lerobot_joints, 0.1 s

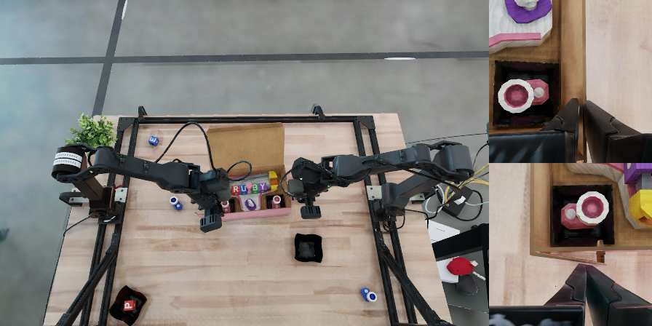R joints -8 83 42 -25 -6 -12, 27 -157 68, -4 42 -91, 100 9 0, 0. L joints 2 98 58 -26 13 -9, -25 85 78, -20 -42 -89, -96 -8 26, 5. Camera -305 10 1041, 43 0 -90, -1 -100 0
{"right_j1.pos": -8.4, "right_j2.pos": 83.0, "right_j3.pos": 41.7, "right_j4.pos": -25.4, "right_j5.pos": -5.8, "right_j6.pos": -12.1, "right_grip.pos": 0, "left_j1.pos": 1.8, "left_j2.pos": 97.8, "left_j3.pos": 57.5, "left_j4.pos": -26.1, "left_j5.pos": 12.6, "left_j6.pos": -8.8, "left_grip.pos": 7}

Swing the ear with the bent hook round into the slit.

{"right_j1.pos": -9.2, "right_j2.pos": 85.1, "right_j3.pos": 43.6, "right_j4.pos": -25.0, "right_j5.pos": -6.1, "right_j6.pos": -12.8, "right_grip.pos": 0, "left_j1.pos": 1.8, "left_j2.pos": 97.8, "left_j3.pos": 57.5, "left_j4.pos": -26.1, "left_j5.pos": 12.6, "left_j6.pos": -8.8, "left_grip.pos": 0}
